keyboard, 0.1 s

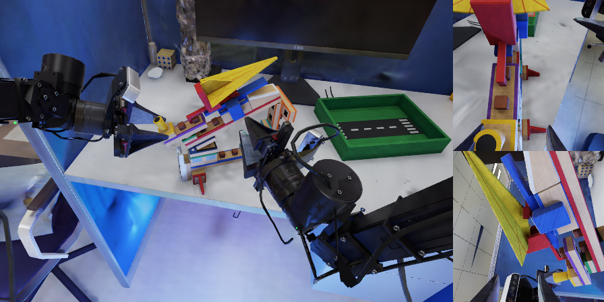R 43 316 373, -46 -16 87, -15 98 11, 33. L -119 357 417, 90 36 24, 25 2 -97, 50. Camera 536, 2 71 71, 100 -3 0

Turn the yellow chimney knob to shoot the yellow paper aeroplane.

L> s1
